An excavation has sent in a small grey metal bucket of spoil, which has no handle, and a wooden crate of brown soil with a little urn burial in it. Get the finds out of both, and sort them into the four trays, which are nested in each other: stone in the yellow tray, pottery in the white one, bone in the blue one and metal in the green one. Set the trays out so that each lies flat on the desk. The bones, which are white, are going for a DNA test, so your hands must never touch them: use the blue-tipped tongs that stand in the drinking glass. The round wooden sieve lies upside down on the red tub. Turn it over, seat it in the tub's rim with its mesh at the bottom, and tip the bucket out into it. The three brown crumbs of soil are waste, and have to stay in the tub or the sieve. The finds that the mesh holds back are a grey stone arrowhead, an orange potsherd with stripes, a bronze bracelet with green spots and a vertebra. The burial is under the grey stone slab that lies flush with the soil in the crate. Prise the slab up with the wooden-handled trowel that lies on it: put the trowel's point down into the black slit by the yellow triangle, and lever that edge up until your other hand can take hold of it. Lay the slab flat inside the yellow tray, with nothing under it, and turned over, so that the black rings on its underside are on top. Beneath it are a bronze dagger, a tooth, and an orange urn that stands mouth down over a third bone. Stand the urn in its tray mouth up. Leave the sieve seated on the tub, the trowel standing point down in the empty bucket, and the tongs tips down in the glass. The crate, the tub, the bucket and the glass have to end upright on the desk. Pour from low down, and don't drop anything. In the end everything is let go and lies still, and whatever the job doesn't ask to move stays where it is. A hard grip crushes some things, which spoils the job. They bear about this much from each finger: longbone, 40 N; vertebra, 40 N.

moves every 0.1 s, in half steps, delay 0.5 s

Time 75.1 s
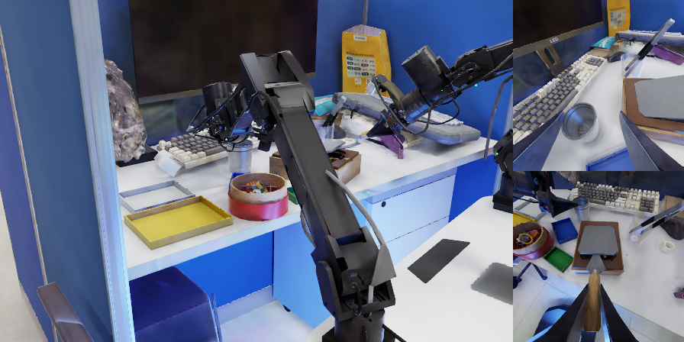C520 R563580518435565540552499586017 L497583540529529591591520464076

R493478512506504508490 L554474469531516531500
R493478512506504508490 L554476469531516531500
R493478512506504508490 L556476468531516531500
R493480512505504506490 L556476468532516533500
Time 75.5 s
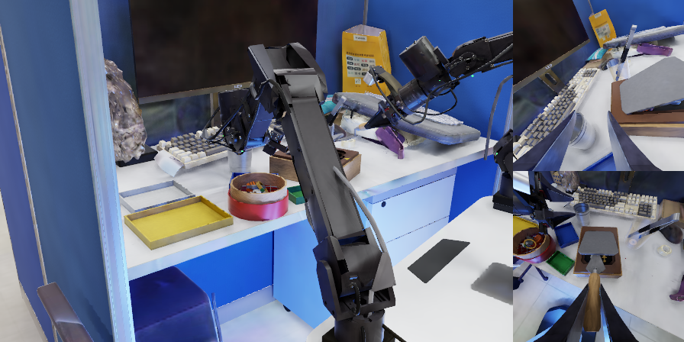C520 R561576519435565540552499586017 L507580534533518593582543462042

R494484510503504505490 L555478466531516531500
R496492504 L549494469527514527500
L541508475520512522500
L533514481513510518500
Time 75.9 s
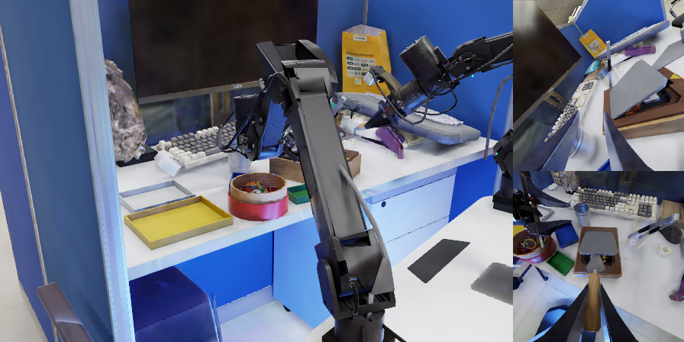C520 R561575519435564540552499586017 L516577528539509591568564465037

L521510488508506512500
L513518494500504504500
L505524497
L504526498493502499500
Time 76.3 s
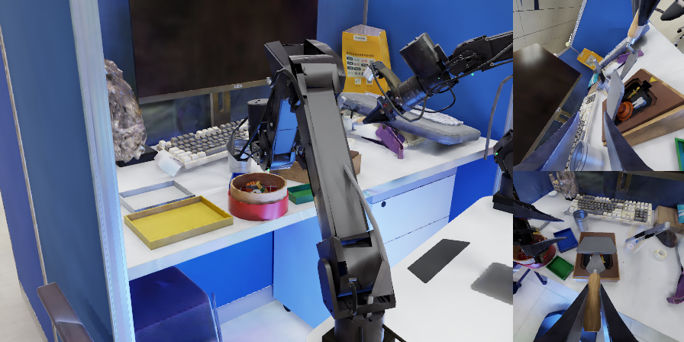C520 R560573521434562543553499585017 L526575522546501589551581472037

L504524498493502499500
L504524498493502499500
L504528498493502499500
L504530498493502499500
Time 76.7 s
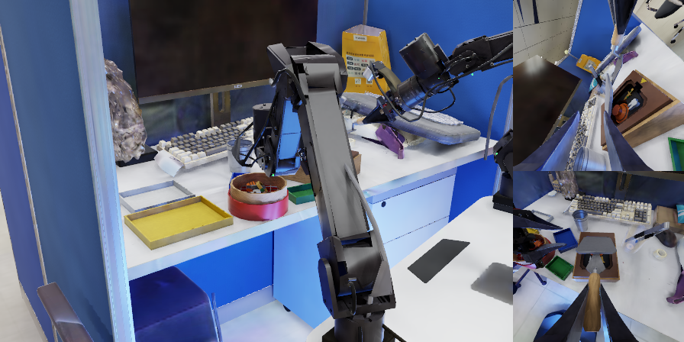C520 R560573521434562543553498585017 L529576521549500587545585474037

L504522498495502498500
L504516498
L504510498
L504510498
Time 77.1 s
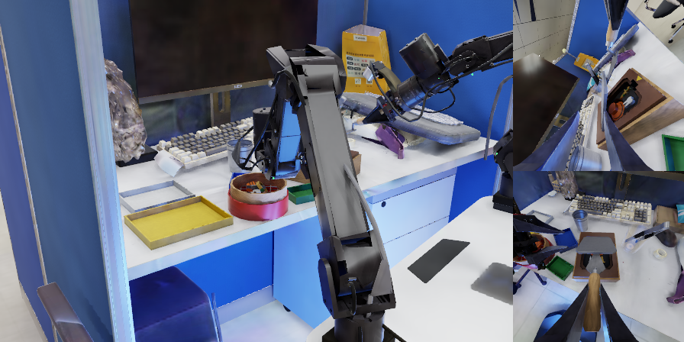C520 R560573521434562543553499585017 L529579521549502587545585472037

L504508498
L504508498
L502508499
L502506499
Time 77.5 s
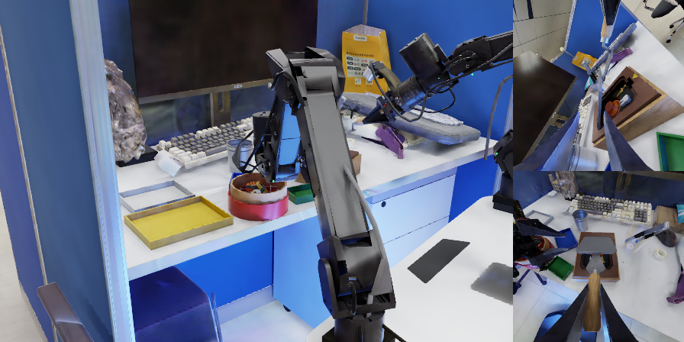C520 R560573521434562543553499585017 L529581521549504587546584471037

hold
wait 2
L515504513501500502500
L527506522502498504500
L529508528503498505500
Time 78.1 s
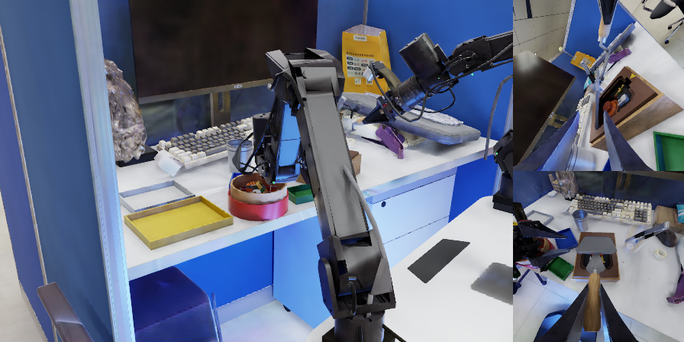C520 R560573521434562543553499585017 L529582520550504587546584470037

L514504520503498505500
L504502518
L503500519
L507500519
L506500517
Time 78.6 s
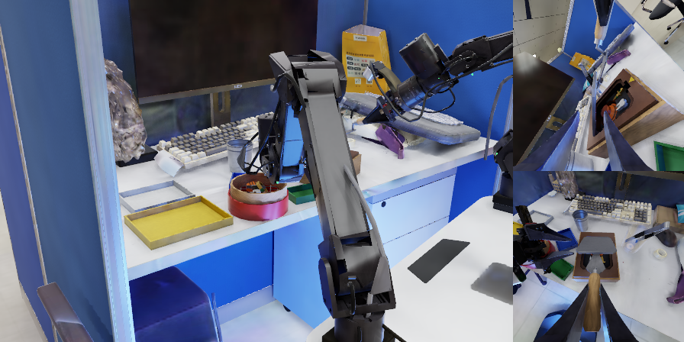C520 R560573521434562543553499585017 L533583523550504586545584470037

L506500517
L506500517
L506502517
L502500513
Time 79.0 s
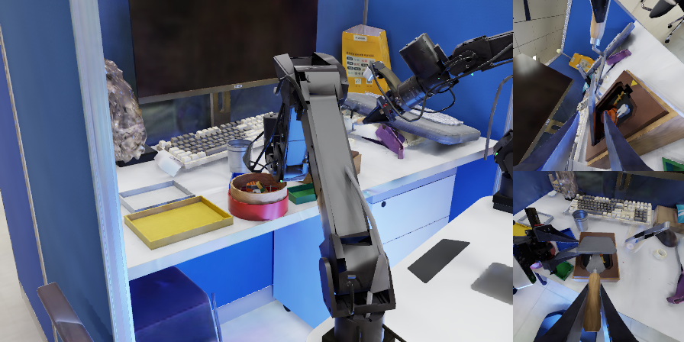C520 R560573521434562543553499585017 L535584526550504586544585470037

L499500507501496502464
L497498504501496502464
L497498504501498502479
L499500503500498500495
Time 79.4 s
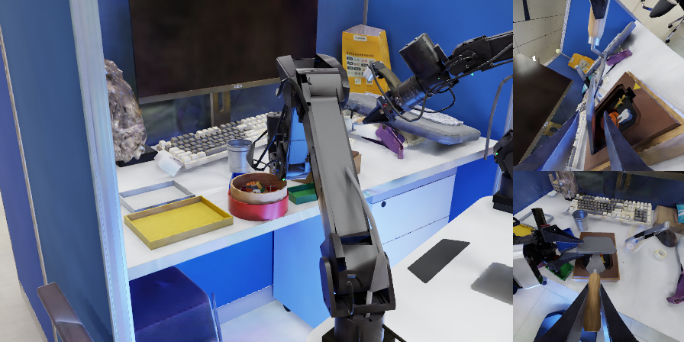C520 R560573521434562543553499585017 L537584528550504586544585470037

L498500501500498500495
L498500501500498500495
hold
hold
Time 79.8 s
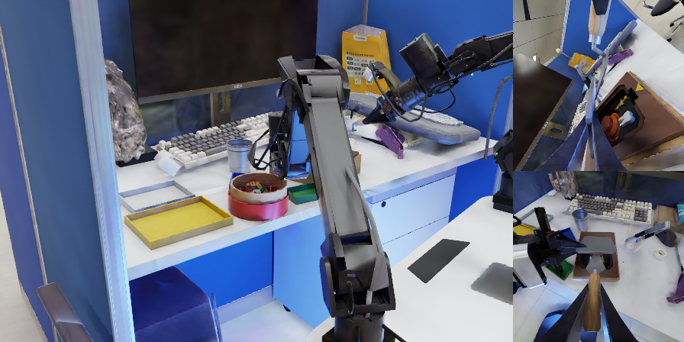C520 R560573521434562543553499585017 L537584529550504587544585471006

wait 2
L500476500505500502495
L500448500513500503495
L495424494516498496495
L487404491521496492495
L486408489520496490495
L472426480513490480495
L460440473506486468495
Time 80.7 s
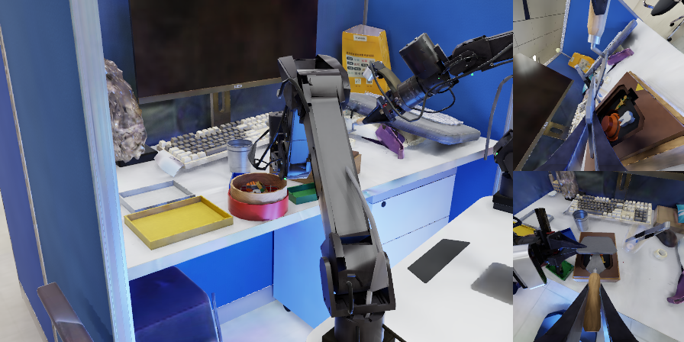C520 R560573521434561543553499585017 L537583529549504587544585471006

L454452471501484462495
L452456470500484460495
L454462469499484458495
L455464469499486458495
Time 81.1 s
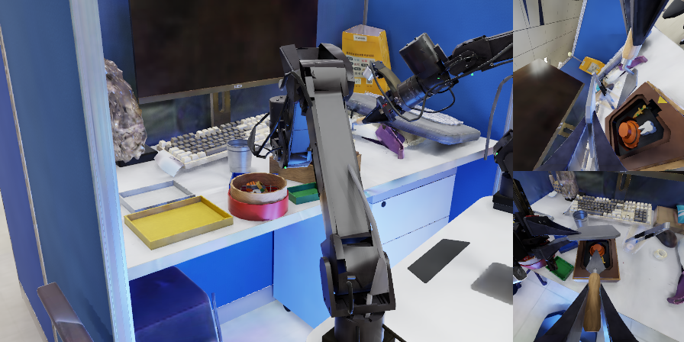C520 R560573521434561543553499585017 L536571528546495588549585479006

L455464469499486458495
L454464469499486458495
L454466469499484458495
L454468469498484461495
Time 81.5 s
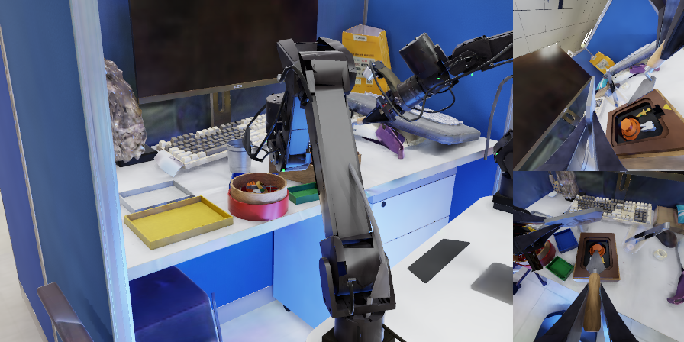C520 R560573521434561543553499585017 L528566523535489593569570482006

L454468469498484461495
L454470469500484460495
L455478469497486459495
L455482469497486457495
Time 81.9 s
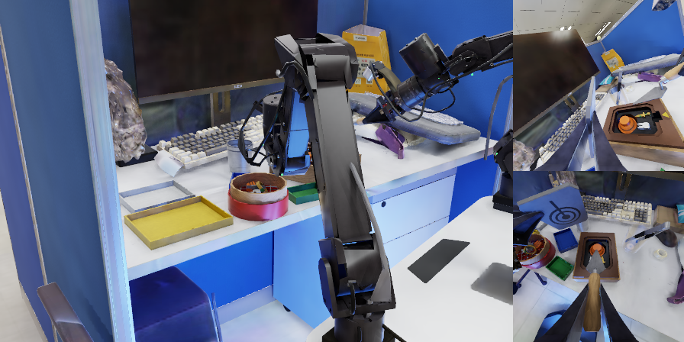C520 R560573521434562543553499585017 L520564517522487597587548487006

R513498491 L455482469499484458495
R527494482 L455484469499484458495
R522496485508492494490 L457488468499484458495
R509498491515486486490 L457488468499486458495
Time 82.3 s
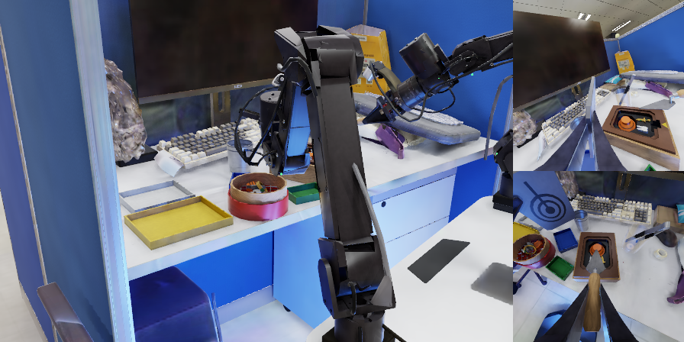C520 R560573521434562543553499585017 L512561511507487599597525496006

R484500504523480480490 L455492469499484458495
R464496513528476480490 L457494468499484458495
R454492520530472479490 L457496468500484460495
R453488521530470480490 L458498469500484460495
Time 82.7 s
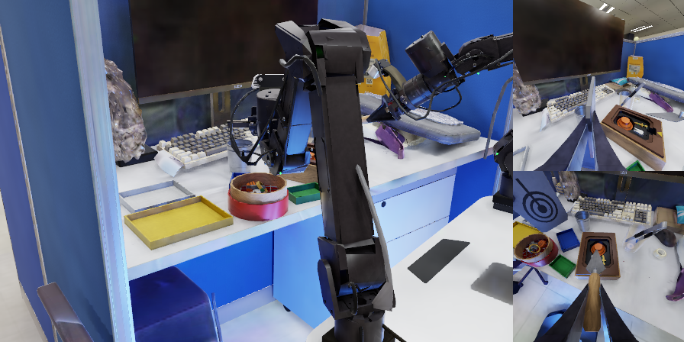C520 R563571518433561542552499585017 L504560505493491599600498506006

R452488520529470481490 L458502469500484460495
R451490518529470481490 L458502469500484460495
R449490519529470481490 L458504469502484459495
R450490520529470481490 L460504469502482459495
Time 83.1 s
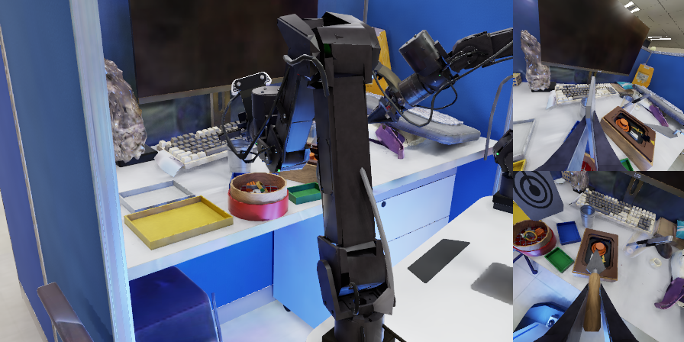C520 R560572519435564541540482590017 L497561499481497598594472518006

R452490520529470481490 L460508469502482459495
R451492518530470480490 L460508469502482459495
R451492518530470480490 L460510469502482459495
R451492518530470479490 L460512469503482461495
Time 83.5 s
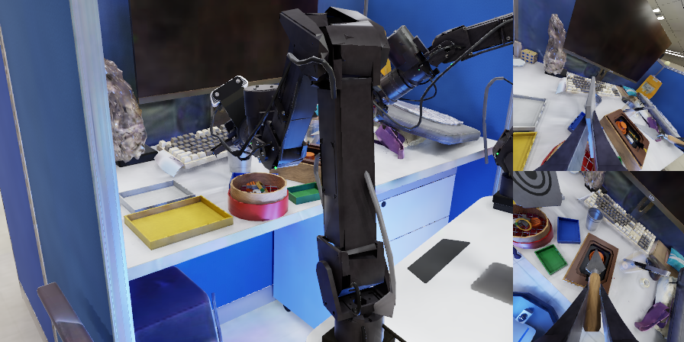C520 R551570523436565540519463591017 L489563493470506595582450529006

R453490519528470480490 L460514469503482461495
R455494518530470479490 L460514469503482461495
R455496518529470477490 L461512470503482461495
R455496518529470477490 L462510472503482461495
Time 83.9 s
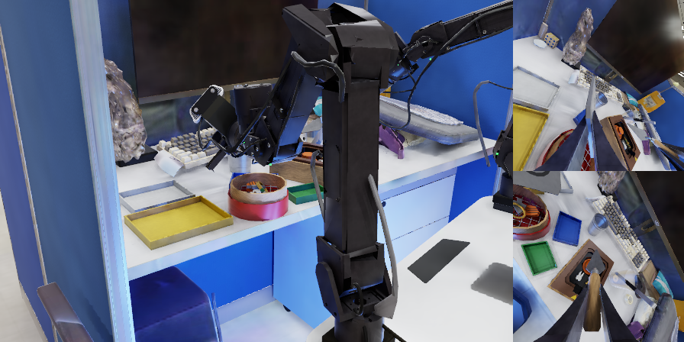C520 R541569526437566540497446584017 L481566487462516591562431538006

R457496517529472477490 L464510473505484460495
R457498517529472477490 L464512473505484460495
R457498517529470477490 L464512473503484461495
R458496519529470477490 L464510473503484461495
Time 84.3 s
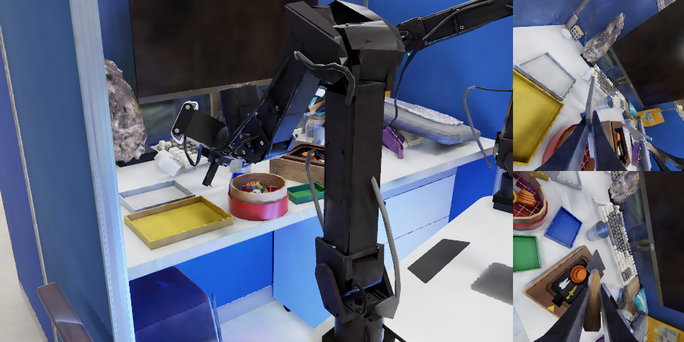C520 R532567530438567540474434571017 L474572481455528585537419546006

R458496519529470477490 L464512473503484461495
R458496519529472477490 L467516474505482460495
R461500517525474479490 L472530480502486463495
R469502513522478482490 L479536486498490470495
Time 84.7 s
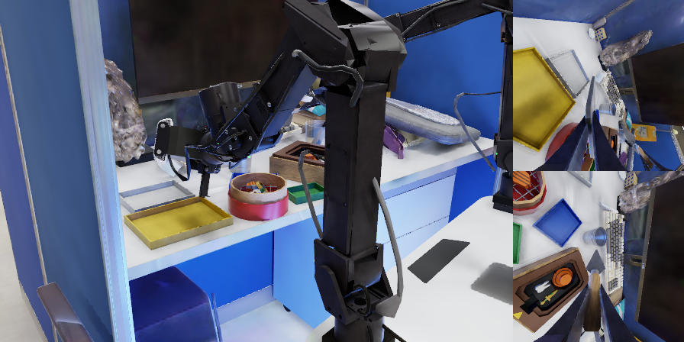C520 R523566533439569540454429553017 L466576474453541579509414550006

R476502510519482484490 L485532492497494477495
R486500507513488489490 L490516498502498486495
R491506504507492492490 L495512503503500492495
R496512504505494491490 L498510505500502496495
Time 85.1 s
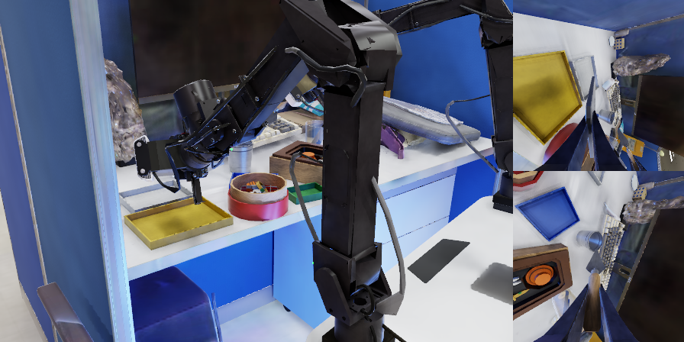C520 R514565537441570541437429530017 L459580468455552573481415549006

R496514504503496492490 L496510506
R497512504504498494490 L496508506501502497495
R497510504502498495490 L496506506
R497510504502498495490 L496506506502502499495
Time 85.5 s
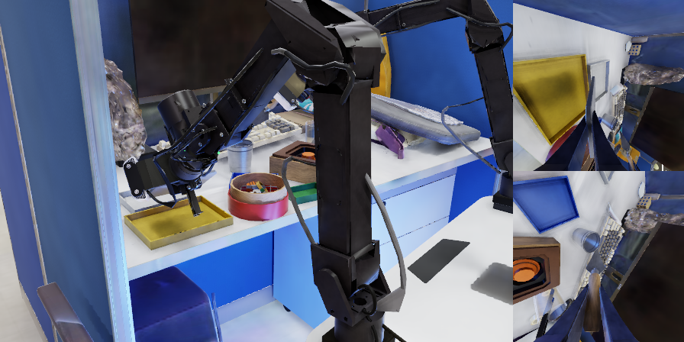C520 R509565538442570541429431517017 L457587466459560569467420550006

R496510502502496495490 L496506506
R497508504 L496502506
R499504503 L495494507
L496492506
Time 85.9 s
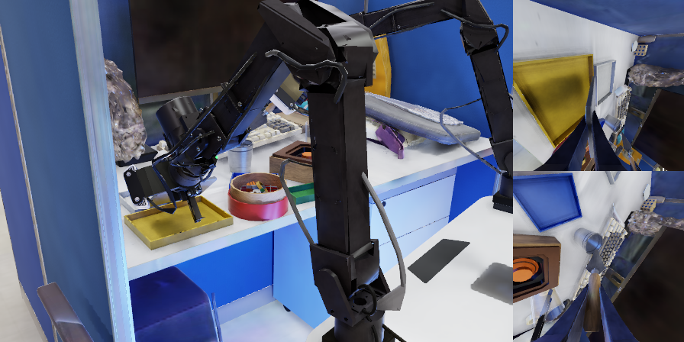C520 R508567539443572541426434514017 L457591466461563567465422552006

L496492506
L496492506
L496492506
L497492504
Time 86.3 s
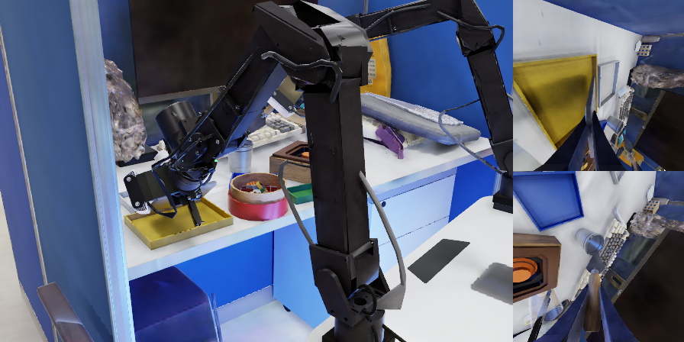C520 R507569539444572541425435512017 L457593466461564566464423553006

L499494503
L499496503
L499496503
hold
hold
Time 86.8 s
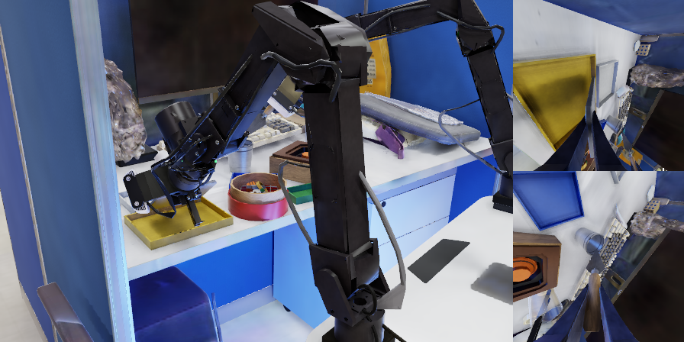C520 R507569539445573541424436512017 L457593466461563567464422552006

hold
hold
R487514500499500494490
R473526500498500487490
